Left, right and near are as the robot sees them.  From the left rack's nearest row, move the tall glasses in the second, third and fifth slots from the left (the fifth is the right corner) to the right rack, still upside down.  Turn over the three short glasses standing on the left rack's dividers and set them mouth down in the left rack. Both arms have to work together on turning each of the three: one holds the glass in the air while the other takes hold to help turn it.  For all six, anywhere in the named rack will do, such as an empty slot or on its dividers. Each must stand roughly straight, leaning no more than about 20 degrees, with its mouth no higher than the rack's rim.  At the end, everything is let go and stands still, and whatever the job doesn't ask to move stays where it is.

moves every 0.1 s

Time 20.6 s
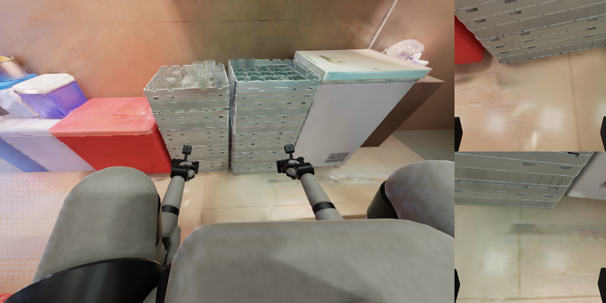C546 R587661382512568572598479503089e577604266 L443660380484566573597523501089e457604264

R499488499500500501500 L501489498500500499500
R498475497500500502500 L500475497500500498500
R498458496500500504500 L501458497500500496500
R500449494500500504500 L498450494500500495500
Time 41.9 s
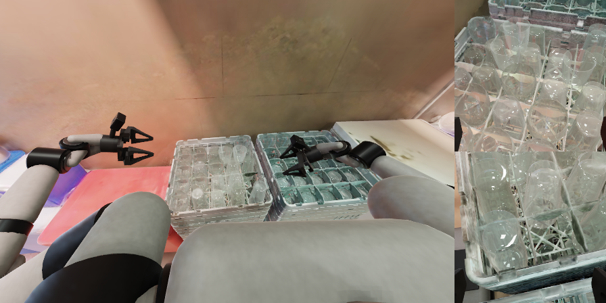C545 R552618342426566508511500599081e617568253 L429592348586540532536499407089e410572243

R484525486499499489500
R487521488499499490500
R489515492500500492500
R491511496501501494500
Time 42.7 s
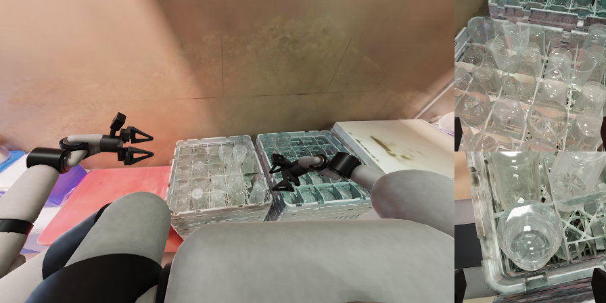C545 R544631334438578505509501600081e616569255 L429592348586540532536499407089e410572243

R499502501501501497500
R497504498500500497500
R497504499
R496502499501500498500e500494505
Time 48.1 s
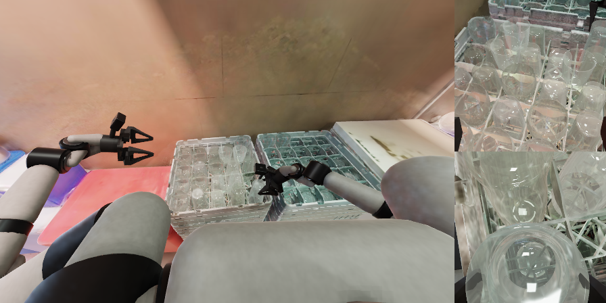C545 R532644334443582504509502600059e609577261 L429592348586540532536499407089e410572243

R506462504
R506465502 Le497492499
R504465500e512468507 Le496490499
R504464500e512464508
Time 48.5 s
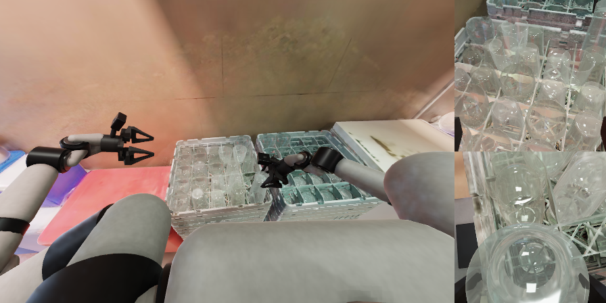C545 R533628334443582504509502600059e613567263 L430592347586540532535499406089e409570243

R505463504 L498499501
R505464503
R505464504
R504464503e507463505
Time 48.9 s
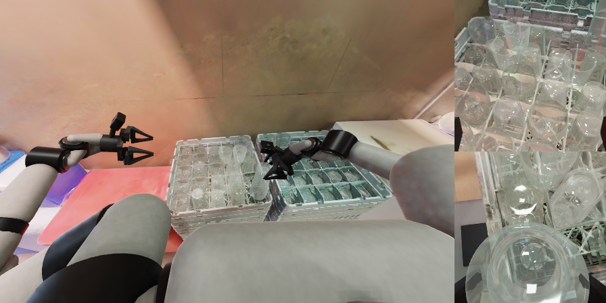C545 R533613334443582503509502600059e617556265 L429592348586540532536499407089e409570243

R514470509501504499490e507458503
R525473517502507499490
R527479520503508498490 Le497491499
R530490521502510498490 Le496491499
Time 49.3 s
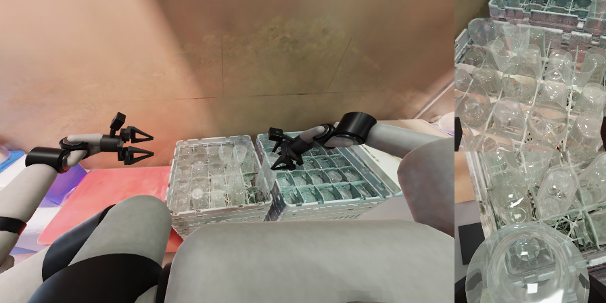C545 R540605338444582508516502599059e619544266 L429592348586540532536499407089e409569243

R532498521501511500490
R535499523501512500490e501479497
R528501517501509498490e500482499
R526497517501508499490
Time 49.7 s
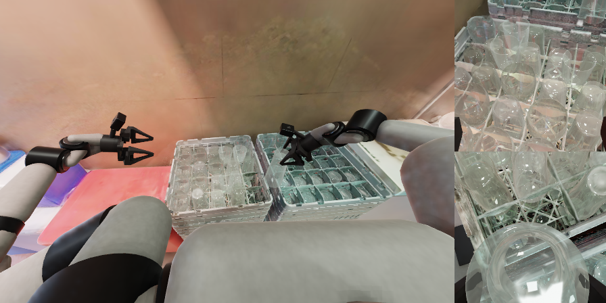C545 R550606344445582514529503596059e619538264 L429592348586540532535499406089e408568243

R528494522502510500490
R536497526502513499490
R529497519502509498490
R526496517501509499490 L507503499500501502500
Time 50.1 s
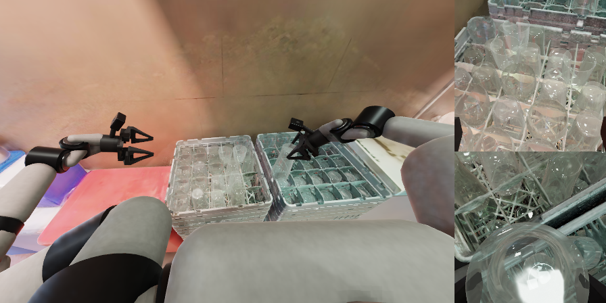C545 R560606351447582521540503592059e619537264 L429592348586540533536499407089e408568242

R529496520501510500490 L513507498500502503500e498493498
R538497526502513499490 L518510497499503503500e498493498
R528496520502509499490 L513507497499502502500
R524496517502508500490 L519510497499503503500
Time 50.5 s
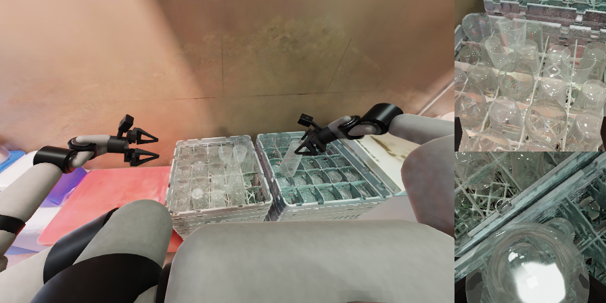C545 R570606358451582528552502586059e619537265 L434595348585543531534501406089e407566242

R527496520502510500490 L526518496498504505500
R536496525502513499490 L532521494498505506500
R527496518501509499490 L521514496499503504500
R524495517501508500490 L521514496499503504500
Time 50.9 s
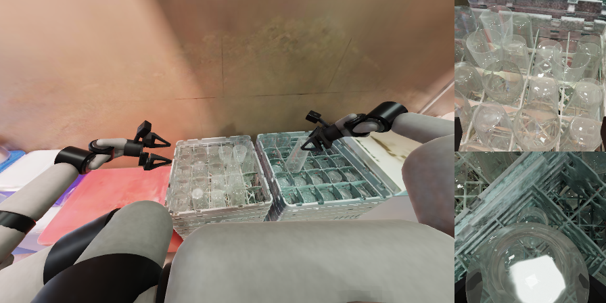C545 R580607364455583533562502579059e619539266 L444600346584547527530501405089e407565242

R528494522502510500490 L526518496499504506500
R536494525502512500490 L534520494498506507500
R526494517501509499490 L521511497499504505500
R524494516501508499490 L520508498500504505500
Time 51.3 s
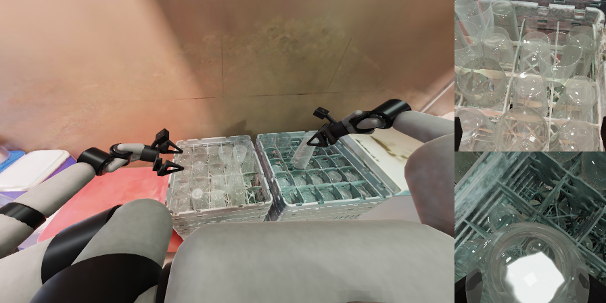C545 R590607370459583539571502570059e618542268 L454608344582553521525499403089e406562245

R528493521502509500490 L526514498500504506500
R536493525502512499490 L533517494499506507500
R527493517501508499490 L520507498501504505500e501498509
R523492517502507500490 L520503503502503505500e504509507
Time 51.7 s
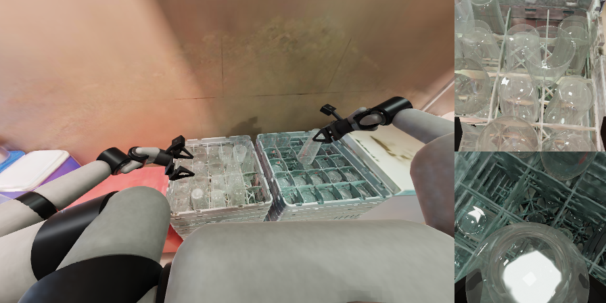C545 R601607378465583544580502560059e616547272 L464615343578560516520500402089e406559251

R528492521502509500490 L527511501501504505500
R536492524502512499490 L536514496500505504500
R525492516501509500490 L523505501501503502500
R519496514501506500490 L522503502501503503500
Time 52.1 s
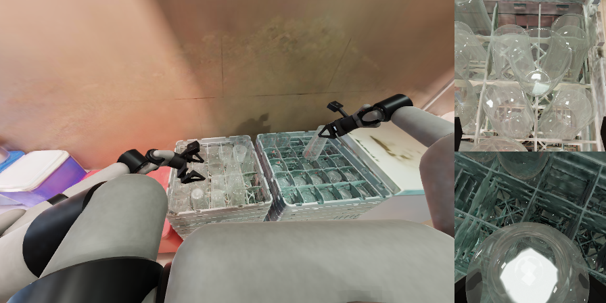C545 R611607384471583548587502550059e613550277 L474622342575565512516500401089e408566253

R519499515502504500490 L522508500501504504500
R521501515502505500490 L526508497500504502500
R518500511501504500490 L520506498500503502500
R515496511502503500490 L516503500500503502500
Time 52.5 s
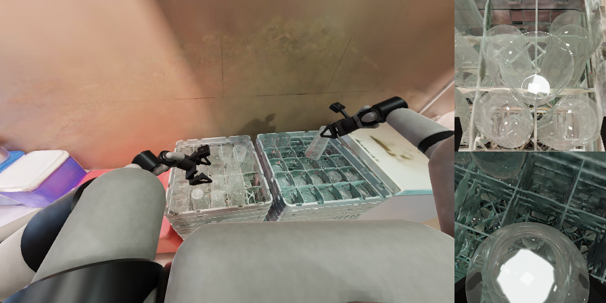C545 R617611388473583549589502545059e610552281 L481626342572568510513500401089e411570256

R508492508 L510499500
R507494507 L509500499500502501500
R509497506 L509502498
R509499506 L510502497499502501500e502499506
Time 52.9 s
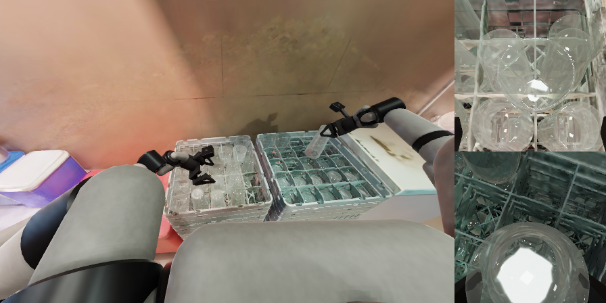C545 R619612390473582550589502545059e608553283 L484628341572569508511500401089e413572257

R509499504 L509501498e502498506
R508497505 L507500501501502502500
R508497505 L506502502
R508495505 L507502501
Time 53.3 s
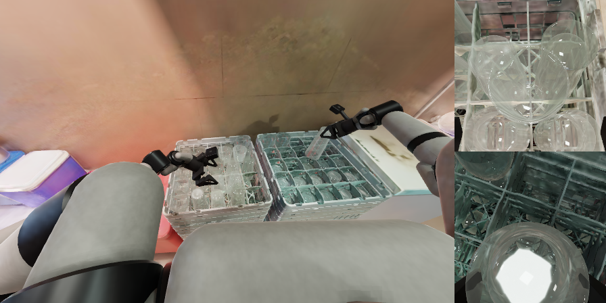C545 R620615391473582550590502544059e607554285 L487628341571570506509500400089e413572258

R507494504 L504501501
R506493503 L501499502
R505491503 L501499501
R505491502
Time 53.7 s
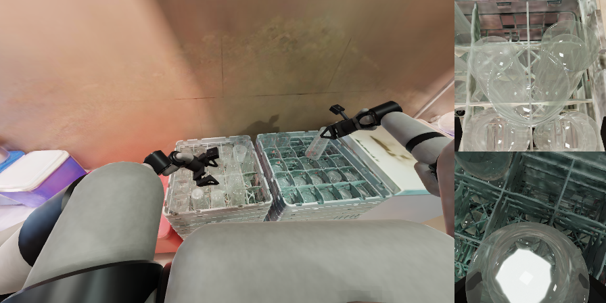C545 R621615391473582550590502544059e606554285 L487629341571570506509500400089e414573258

R505492502 L501499501
R505492502 L501498500
R503494502
R503496501
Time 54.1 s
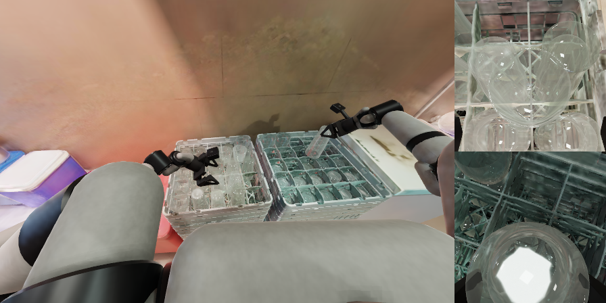C545 R621614392473582551590502544059e606554285 L488629341571570507509500400089e414573259

R503497500
R501498500
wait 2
R503502499 L506507501499500501500
R504505498499501499490 L512514502
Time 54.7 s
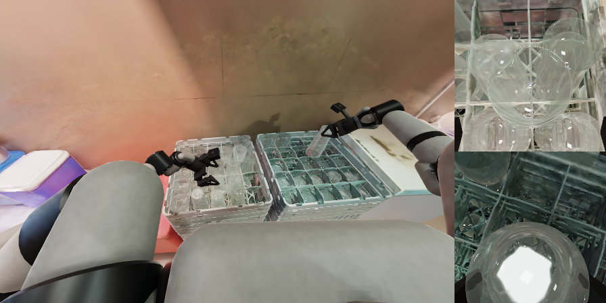C545 R622614392474582551590501544059e606554285 L489631341570571506509500400089e415574259

R504507498 L518517502
R503508498 L517516502
R501507499 L513512503
R499505499 L510509503
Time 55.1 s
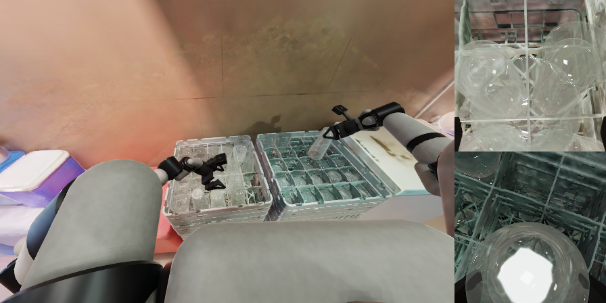C545 R624616391475582551590501543059e606554286 L494638341570571506509499400089e419580261

R498502500 L507508503
R498501500 L507507502
R498501500 L506504502
R498501500 L505503502
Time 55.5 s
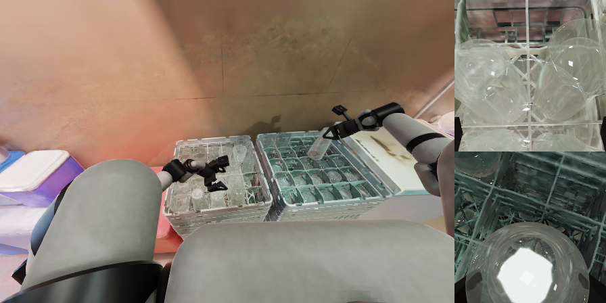C545 R624616391475582551590501543059e606554286 L496641342570571506509499400089e421582261

R498501500 L504504502
L504505501
L505505500
L505504500
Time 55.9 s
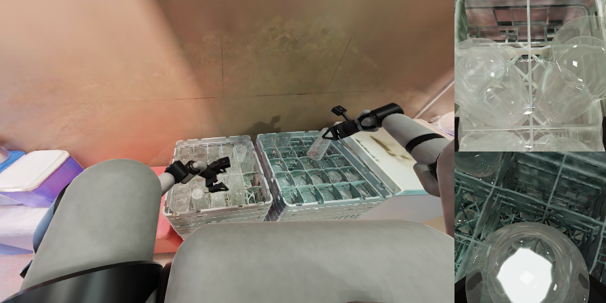C545 R624616391475582551590501543059e606554286 L498644342570571506509499400089e423584262

R499499500500500500523 L503501500500501500460
R499499500500500500523 L502499501500501500460
R500499500500500499520 L501498500500501500460
R501503498 L501498500499500499460
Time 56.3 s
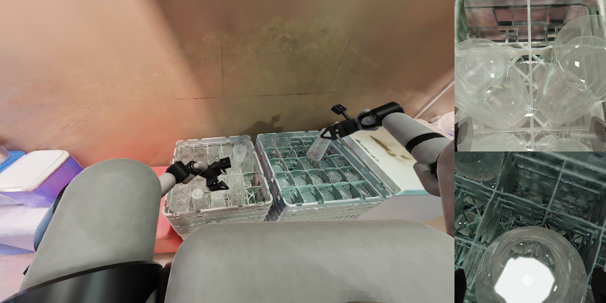C545 R623615392475582552590500544080e606554286 L498644342570572506509500400075e423584262

R501503497 L501498500499500499460
R501502498 L501498500
R501502498
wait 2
L501499499
L501499498
hold
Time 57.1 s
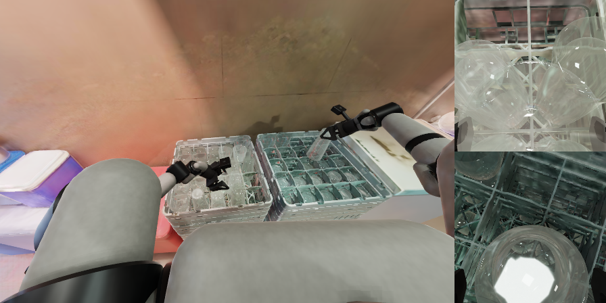C545 R623616392475582552590500544080e607554285 L498644342570571506509499400075e423584262

hold
L500498500
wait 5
R503488494 L499488500
R506477488 L499477500
R506467479502498501500 L497464501
R503463473504495503500 L495457503
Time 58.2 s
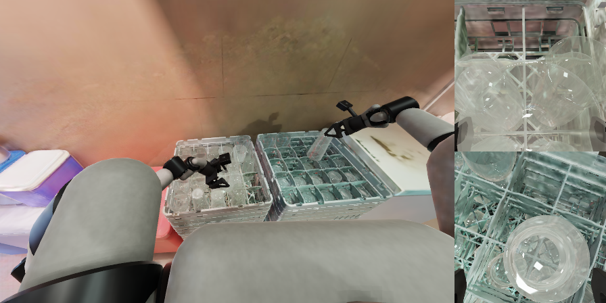C545 R622606386471580552588501547080e612550278 L498635341571570504509497400075e420581262

R493475471505491504500 L494457504
R487486473506489505500 L494460503502500500490
R487496480504492504500 L496472501
R486496480504491504500 L497478500501500495490
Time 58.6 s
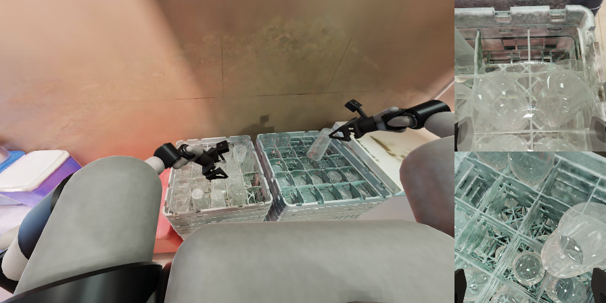C545 R616601377458574553581503559080e619542266 L497621343573569506509499400075e416575262

R479489479507488506500 L499479498501500489490
R487490483505491504500 L498484499502500491490e493492494
R488492482505491504500 L500491497501500490490e495494493
R478489479507488507500 L499491499501499487490
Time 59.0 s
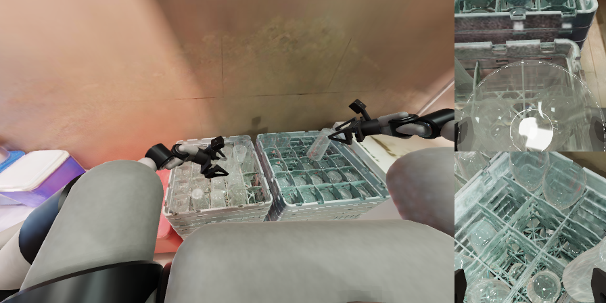C545 R608597370445564554571502571080e620533261 L498614341583555505507499400075e414574259

R483495480503491504500 L496493504502498491490
R483493483504491505500 L498495500501498491490
R474489482506487508500 L500490499501498487490
R478492484504490506500 L499492501501499490490
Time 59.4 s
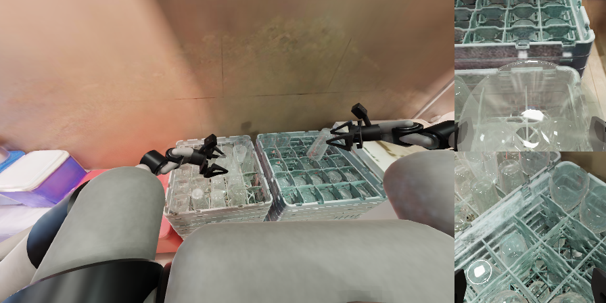C545 R600595362433556549560503580080e620526260 L497611341591542508508500400075e415576256

R478493487504491507500 L498495500501499491490
R471492486506489510500 L501490499501499487490
R474495487504491508500 L501490500501499489490
R473498489503492509500 L501491500501499489490
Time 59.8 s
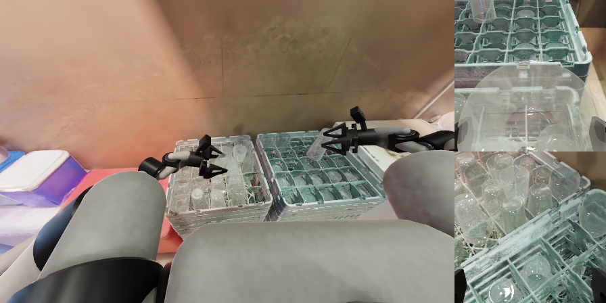C545 R592594358423546544551503586080e620526259 L497609341595529509509500400075e416579253

R468496489504490511500 L500489500502499487490
R470497491503491510500 L500490501502499489490e505506496
R468500492502492511500 L501491500501500489490e505507497
R465499493503491513500 L501489500501500487490
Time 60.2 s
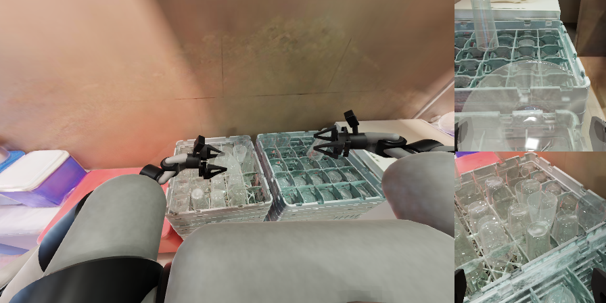C545 R579594354412532536539505592080e620532259 L497605340599511509509500400075e418583251

R466499493503491512500 L502489499501499488490
R467500493503492512500 L501491499501499488490
R465497494504491513500 L500489499501499487490
R467497494504491511500 L500490500501499489490
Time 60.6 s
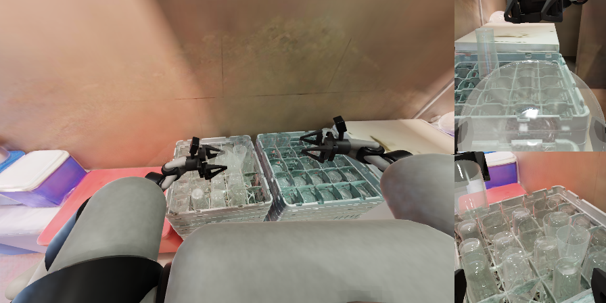C545 R568594351406517528530508595080e621542260 L497602340599496510510500401075e421587249

R467500493503491511500 L501489500501500489490
R465498494504491512500 L501488500502499487490
R468498495503492511500 L501489500502499488490
R468499494503492511500 L501490499501500488490
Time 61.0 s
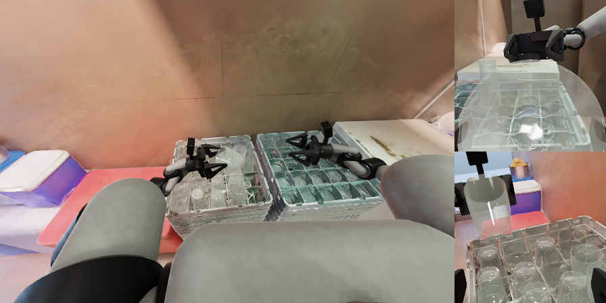C545 R554594349402501518518508598080e619555261 L497598340598480510511501401075e425592248

R466499494504491512500 L500490499500500487490
R469500494503492511500 L501489500501499488490
R469501493502492511500 L501490499501499488490
R466501492503491512500 L501489499501499487490
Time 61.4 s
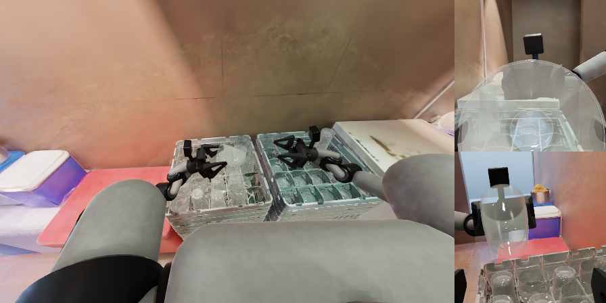C545 R541595346401484506506506600080e613569263 L496594339592462510511501401075e430596247

R468500494503492511500 L501490499501499488490
R471499494503493510500 L501491499501500490490
R476499495503494509500 L501491500501500491490
R478499496502494508500 L501492500501500492490
